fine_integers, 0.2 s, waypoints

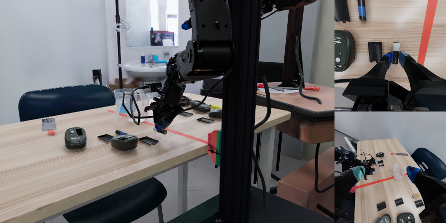R 275 -110 324, 32 90 -29, 95 -31 9, 91. L 217 73 33, 40 1 -91, 3 -100 0, 14. Camera -405 620 289, 71 -66 -24, -68 -73 0
27542,-11042,32360,-16718,-12973,-13180,9060,21658,7265,3265,-30718,-478,-6486,1352

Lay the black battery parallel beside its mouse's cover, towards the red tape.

27542,-11043,32360,-16718,-12973,-13179,9060,21279,7611,2821,-30691,-381,-6434,0
